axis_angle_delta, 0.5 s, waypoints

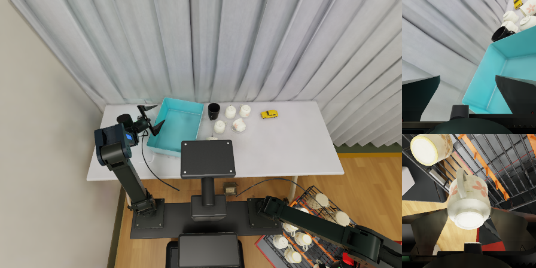R -258 -542 -24, -33 12 -94, -1 -99 -12, 63. L 449 231 205, 69 -71 -16, -53 -34 -78, 84. Camera -84 23 993, 47 0 -88, 0 -100 0

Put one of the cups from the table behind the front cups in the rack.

right position: -6.8 -1.8 -3.3; rotation: -0.58 0.08 -0.81 11.0; gripper: 2.2
left position: 0.0 0.0 0.0; gripper: 8.4
